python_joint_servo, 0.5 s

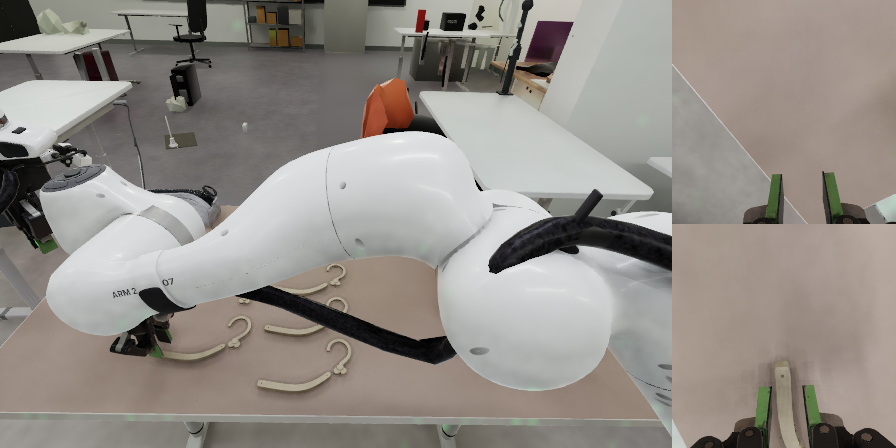R joints 57 50 19 -65 -17 112 -1, 274 304 35, 1 0 -100, 98 -18 1, 20. L joints -25 -37 34 -144 22 111 29, 374 506 182, 0 0 -100, -51 -86 0, 29. Camera -75 4 577, 80 -2 -60, 0 -100 3
right.servo_j([0.992, 0.868, 0.339, -1.128, -0.296, 1.957, -0.020])
right.gripper.move(0.020)
left.servo_j([-0.434, -0.654, 0.596, -2.514, 0.383, 1.943, 0.507])
left.gripper.move(0.029)

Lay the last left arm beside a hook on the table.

right.servo_j([0.735, 0.418, 0.396, -1.771, -0.198, 2.154, -0.146])
right.gripper.move(0.021)
